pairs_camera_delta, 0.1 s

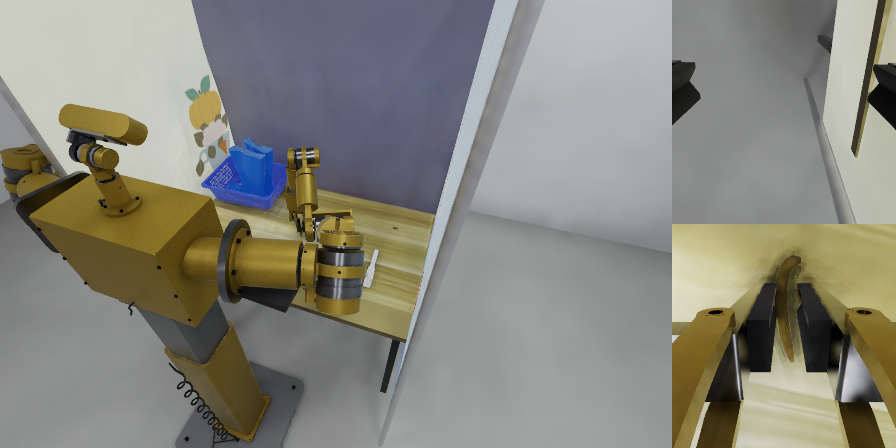R -143 19 1392, 1 64 77, 99 7 -8, 13. L -761 -123 1332, -1 74 68, 94 23 -24, 91. Camera 995, 0 -72 -69

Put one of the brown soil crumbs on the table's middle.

R: position x=+3 y=-1 z=+0 grip=+14 | L: position x=+0 y=+0 z=+0
